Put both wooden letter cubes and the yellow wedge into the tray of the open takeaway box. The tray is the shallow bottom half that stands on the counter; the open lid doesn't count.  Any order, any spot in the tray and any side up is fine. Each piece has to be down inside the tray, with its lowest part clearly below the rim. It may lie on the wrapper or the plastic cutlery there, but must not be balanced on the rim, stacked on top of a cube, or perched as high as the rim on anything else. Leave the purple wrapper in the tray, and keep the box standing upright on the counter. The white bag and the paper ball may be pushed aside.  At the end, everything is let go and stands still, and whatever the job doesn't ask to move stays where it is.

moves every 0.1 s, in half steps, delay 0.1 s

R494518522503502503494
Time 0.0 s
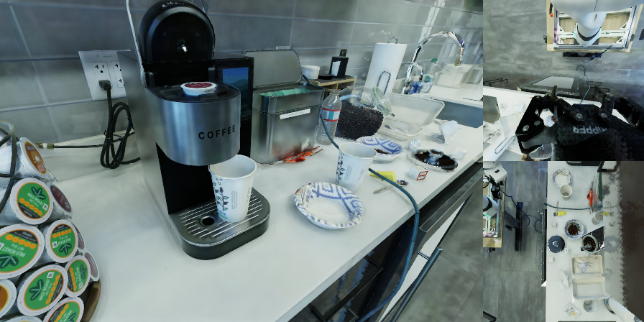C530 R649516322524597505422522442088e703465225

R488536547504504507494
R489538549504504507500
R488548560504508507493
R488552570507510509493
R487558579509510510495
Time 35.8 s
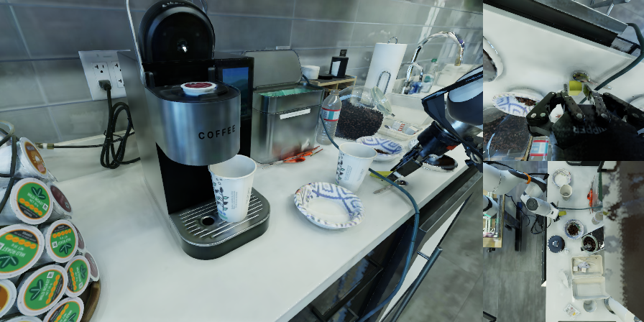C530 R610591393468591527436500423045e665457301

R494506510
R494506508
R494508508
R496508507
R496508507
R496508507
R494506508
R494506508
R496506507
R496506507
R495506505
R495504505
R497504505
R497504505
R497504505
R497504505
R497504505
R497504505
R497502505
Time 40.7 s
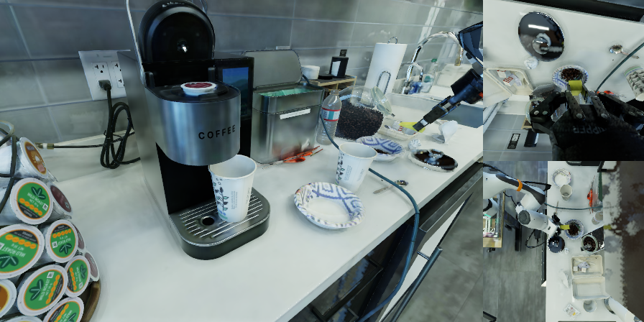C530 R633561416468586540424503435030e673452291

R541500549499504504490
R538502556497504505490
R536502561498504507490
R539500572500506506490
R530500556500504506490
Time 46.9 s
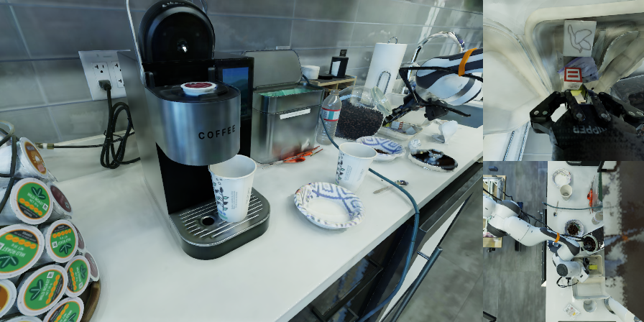C530 R657588495467582547417499444030e676517347

R505498509507498502515
R504498507507498502507
R504466505507498502500
R504434505507498502500
R518402483497498497524
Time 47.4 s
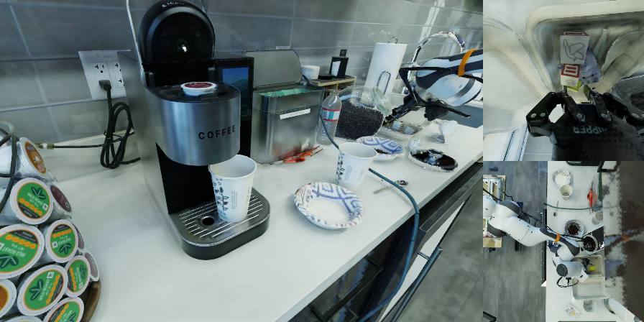C530 R657587496467581548417500444045e676516347

R533382453487498491524
R545382417477498484540
R553392385469500480530
R530406363465502479520
R506418351465502479510
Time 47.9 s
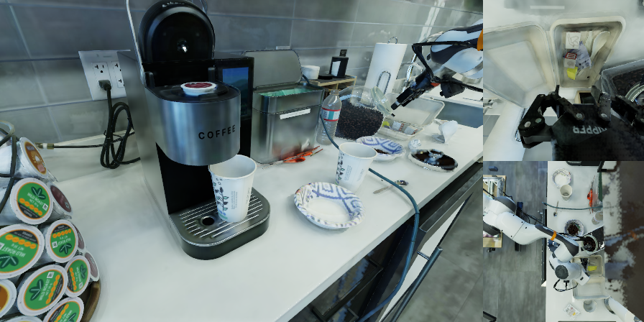C530 R662568490472587541418501442082e677503344

R486434361472502483500
R479448375478502489500
R490472405486502494500
R503490431491502496500
R511502451493502498500
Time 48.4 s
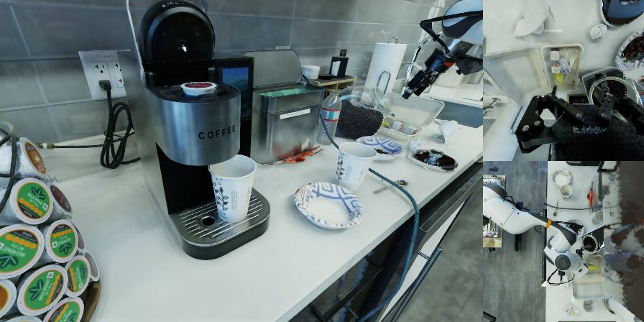C530 R659555473480594529418501443088e673485335

R513504463
R509502473
R506498476
R504496478
R504494478
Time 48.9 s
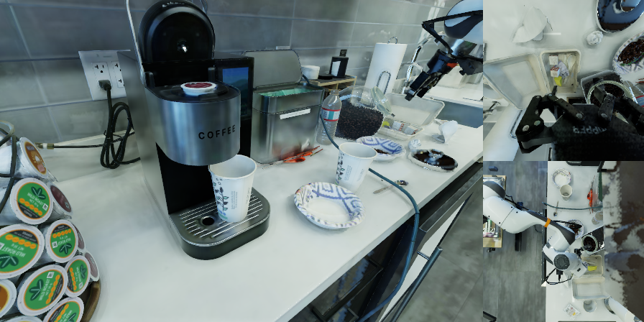C530 R660556471481594528418500443088e673483333

R504494478
R504494478
R504494478
R504494478
R502496479
R501500483
R501506487
R500510494
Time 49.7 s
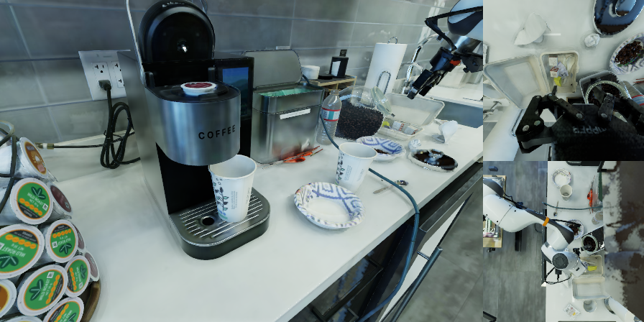C530 R660554469481594528418500443088e673481332

R501512496
R502510499
R500510500
R500508500
R500508500
R501508502
R501508502
R501508502
R501508502
R501508502
R501508502
R501508502
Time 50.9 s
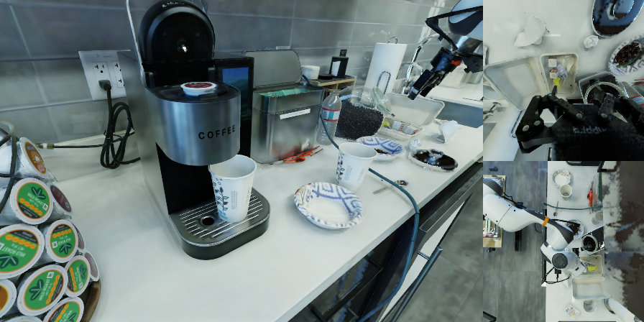C530 R660555468481594527418500443088e673480331

R501506502
R499504504
R499502504
R499500504
R499500504
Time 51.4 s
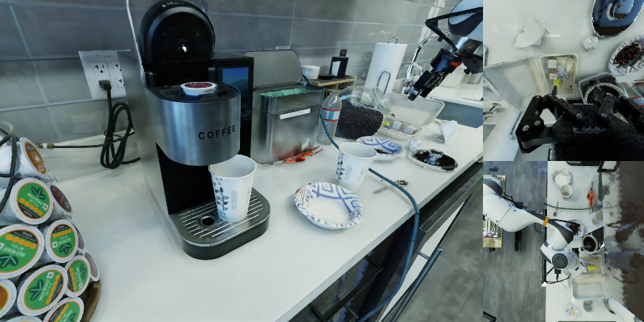C530 R660556468481595527418499443088e673480331

R499500504
R499500504
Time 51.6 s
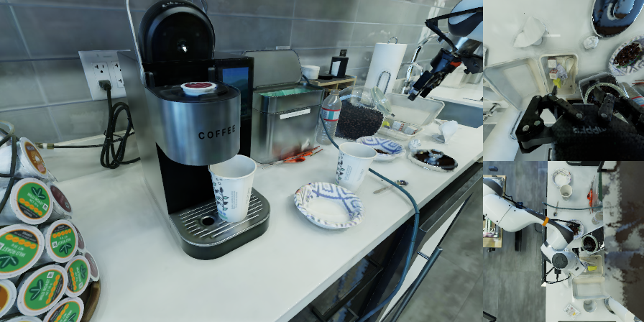C530 R660556468481594527418499443088e673480331

done
